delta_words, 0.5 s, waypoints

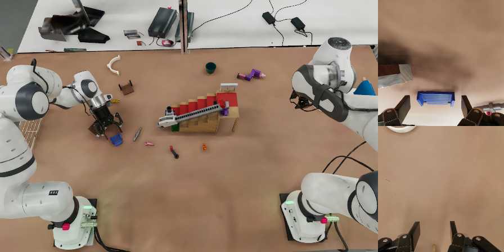R 461 919 570, 0 100 0, 15 -1 -99, 48. L -409 1189 536, 36 70 -62, 86 1 51, 78. Camera 1206, -1 90 44, 100 1 0

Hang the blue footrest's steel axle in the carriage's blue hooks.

R right 0 tipleft 1 close 1 L right 4 near 7 tipaway 0 open 1
